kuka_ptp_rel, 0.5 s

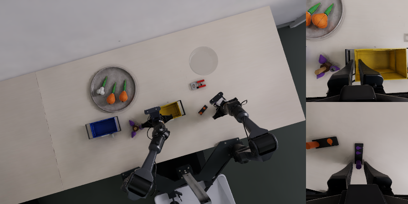R joints -2 101 -40 -1 35 -19, 247 -289 18, -1 0 -100, 40 -92 0, 32. L joints -44 105 -62 19 40 -57, 312 86 92, 34 1 -94, 2 -100 0, 14. Camera 339 94 1481, 4 -1 -100, -28 -96 0

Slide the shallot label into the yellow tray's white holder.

R: PTP_REL {A1 -0.08, A2 -0.02, A3 0.05, A4 0.00, A5 -0.06, A6 -0.07}
R: GRIP(32.4)
L: PTP_REL {A1 0.02, A2 -0.08, A3 0.17, A4 0.14, A5 -0.30, A6 0.43}
L: GRIP(4.1)
